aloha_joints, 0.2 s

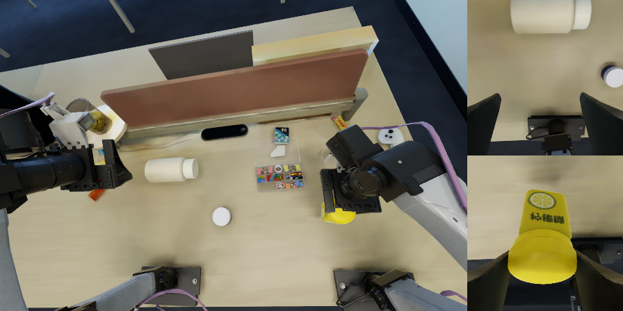R joints 23 87 77 -80 0 26, 203 -208 169, 1 0 -100, -5 -100 0, 63. L joints 10 86 110 -87 5 9, 277 352 318, 47 0 -88, 0 -100 0, 87. Camera 149 -11 715, 37 14 -92, -1 -99 -15
[0.183, 1.492, 1.928, -1.517, 0.085, 0.165, 1.00, 0.405, 1.512, 1.348, -1.396, 0.007, 0.452, 0.73]

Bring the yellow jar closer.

[0.183, 1.492, 1.928, -1.517, 0.085, 0.165, 1.00, 0.634, 1.615, 1.399, -1.334, 0.000, 0.725, 0.55]
